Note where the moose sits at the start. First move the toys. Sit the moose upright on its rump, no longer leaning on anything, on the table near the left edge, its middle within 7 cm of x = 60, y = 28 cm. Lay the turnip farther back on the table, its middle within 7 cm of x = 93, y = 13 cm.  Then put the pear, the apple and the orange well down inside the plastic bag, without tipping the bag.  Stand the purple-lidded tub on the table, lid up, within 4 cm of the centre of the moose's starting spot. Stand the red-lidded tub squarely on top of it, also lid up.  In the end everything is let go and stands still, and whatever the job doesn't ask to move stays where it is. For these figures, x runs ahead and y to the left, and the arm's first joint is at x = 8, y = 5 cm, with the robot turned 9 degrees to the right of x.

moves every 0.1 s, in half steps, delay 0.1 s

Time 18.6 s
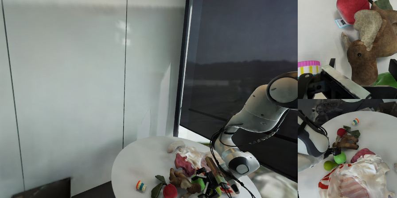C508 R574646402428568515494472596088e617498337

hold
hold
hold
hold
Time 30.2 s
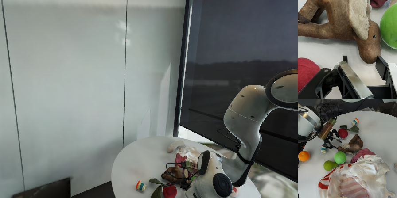C508 R566651404494574567598517490051e607499336

R473522501497496499500
R472522499
R471522498497494499500
R475522500
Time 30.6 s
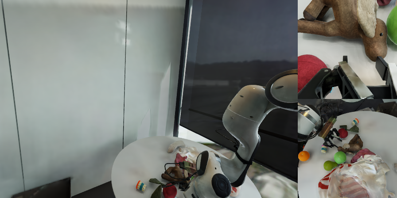C508 R563651404493574567598518491051e607500336

R480522502
R486522503
R489522504
R489522504
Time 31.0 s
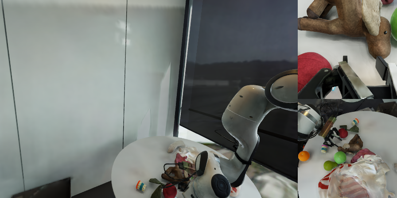C508 R562651403492574567598518492051e606500337

R489520506
R494514506
R500508504
R505502504
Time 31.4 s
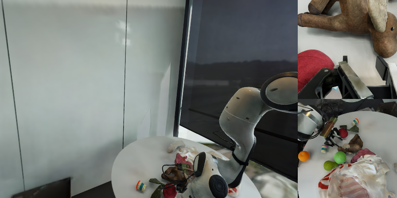C508 R560653404491575566598518492051e605501339

R506498503
R504496503
R503496501
R502496499
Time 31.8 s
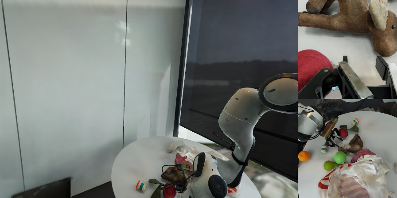C508 R561654404492575566598517493051e605502339

R501496497
R501496497
R501496497
R502496499
R502496499
R502496499
R502496499
R502496499
R502496499
R502496499
R502496499
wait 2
R503500496
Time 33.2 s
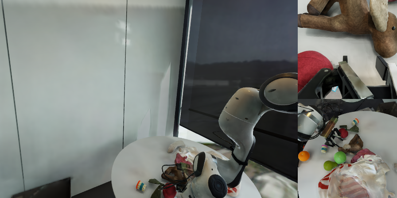C508 R560653405492574566598517493051e605502339

R503500496
hold
hold
hold
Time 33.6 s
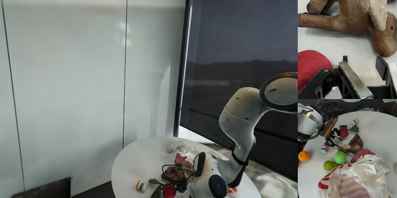C508 R561653404492575566598517493051e605501338

hold
R500494488
R501486477
R512482473500508500500
R522478474500516500500
R532480487500522500500
R540484498500526500500
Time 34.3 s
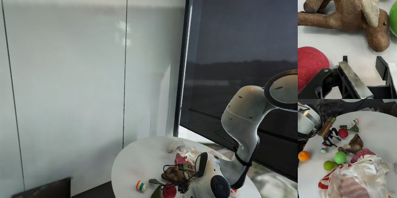C508 R563651401495575566598517488051e606499336

R542492514502524499500
R539502524502520499500
R528504521502514499500
R518510524502510499500
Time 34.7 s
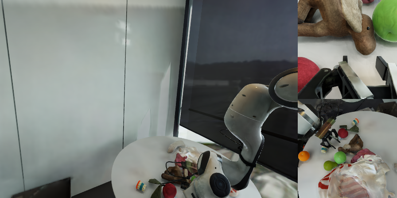C508 R569650402501575566596517479051e607498334

R510514526502506499500
R505518529
R502520529
R499524528
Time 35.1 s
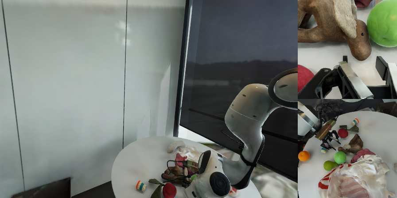C508 R570650404502575567596517477051e607498335

R499528528
R498530530
R499530532
R498528529
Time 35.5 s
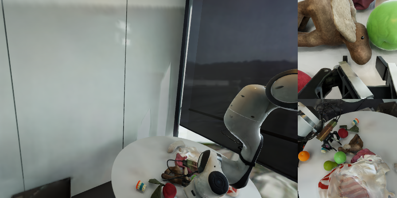C508 R571651406503575567595518476051e607499336

R497526524
R496524518
R495520516
R497520515
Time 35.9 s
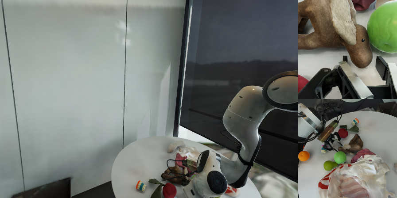C508 R571652407503575566595518476051e607500337

R497518515
R498518513
R496514509
R495508503
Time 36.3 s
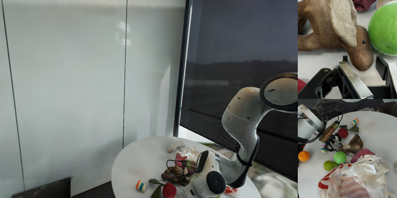C508 R571654409503575566596517476051e607502339

R496502500
R495498498
R496494497
R499494498
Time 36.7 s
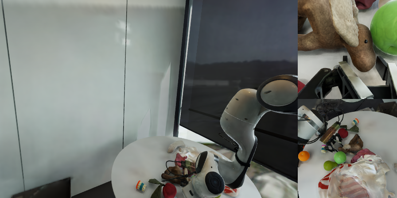C508 R570655410503575566596517476051e607503341

R502494499
R504496498
R504496498
R502496499
R501496497
R501496497
R501496497
R502496499
R502496499
R502496499
R504496498
R503498496
R503498496
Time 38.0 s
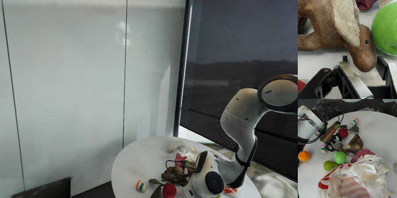C508 R570654410503575566596517476051e607502340

hold
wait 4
R494500501500496500500
R488500502500490500500
R484500504500488500500
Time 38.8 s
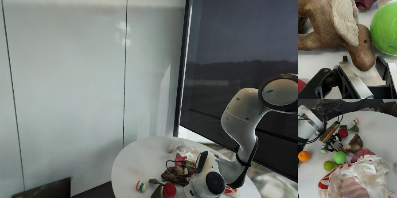C508 R570654409502575567596517477051e607502340

R479500503500488500500
R476500502498486501500
R476500502499488503500
R476502502497484504500
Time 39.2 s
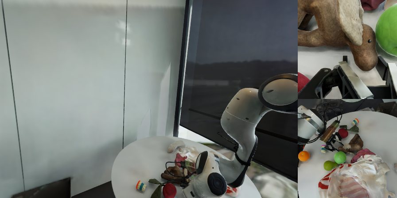C508 R569654409499574568597516484051e607502340

R473502501498480505500
R475504500497482506500
R474504498495484507500
R472506495495484507500
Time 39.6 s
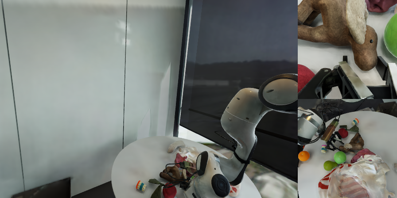C508 R566653410493572569599516494051e607502340

R472506495496486509500
R472508495496486509500
R473508492493484508500
R476510493493486508500
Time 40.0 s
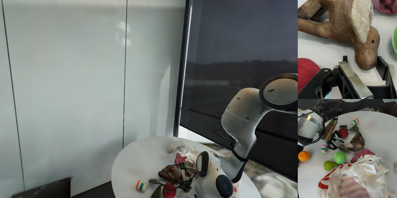C508 R563652409484571569598517505051e608502340

R476512493493486508500
R473512492493486508500
R475514491492486507500
R480516493492492507500e514512522
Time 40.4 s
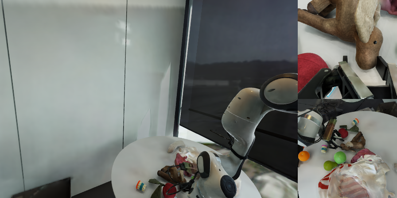C508 R560652409477570568597518514051e609502341

R485516494491498505500e514512522
R491518496491500505500
R495520496490500503500
R495520496492500502500
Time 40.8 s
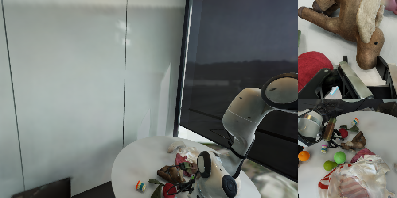C508 R560651408476570567597520515051e610502341

R494520497492500502500
R494516497492500502500
R494512501494500501500
R495508503
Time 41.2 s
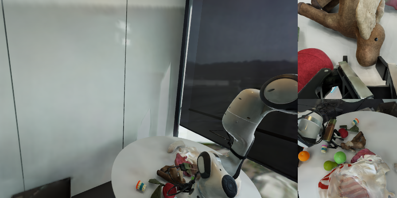C508 R559653407475572565597521514051e611503343

R496504505
R496500502
hold
hold
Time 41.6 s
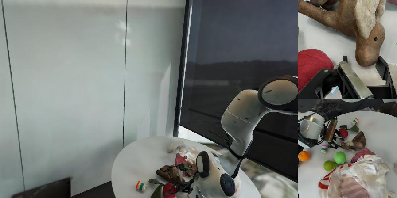C508 R559654408475573564597521514051e611504344

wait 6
R505498502494504501509
R511498503487510501509
R515498510482514501507
R520496519482518501500
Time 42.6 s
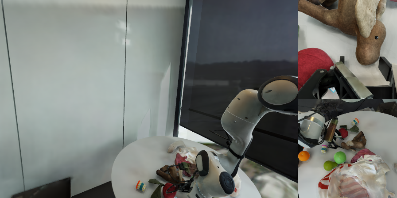C508 R559654407475575562597522512061e611504344

R517498523488514500500
R513502525493510499500e520508516
R512506521496506497500e521510518
R509510520
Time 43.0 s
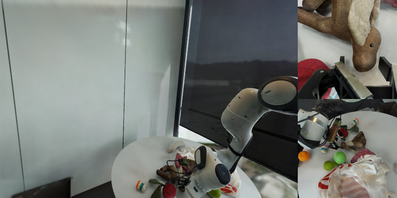C508 R560653410478578559597523506060e612504344

R506514519
R502514517
R499512510
R498512505
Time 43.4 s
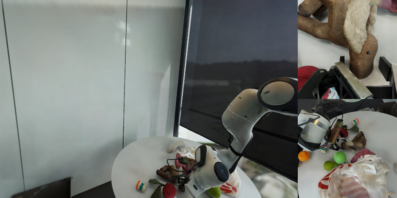C508 R561653413479578559597523505060e613505346

R499510503
R501510502
R501508502
R503508501
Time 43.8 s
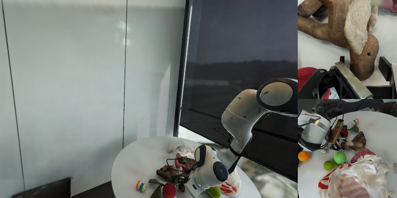C508 R561654413479578559597523505060e614505346

R503506501
R503504501
hold
hold
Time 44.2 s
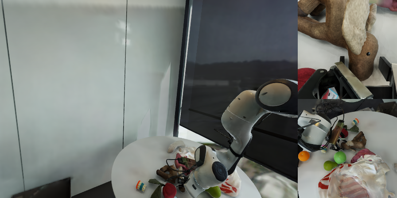C508 R561655414480579558597522504060e614506347

hold
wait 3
R500498500500500500460
R500498500500500500460
R500498500500500500460
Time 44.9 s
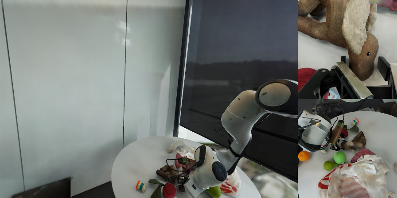C508 R561655414480579558597523504046e614506348

R500498500500500500460
R500498500500500500463
R500498500500500500468
R500498500500500500468
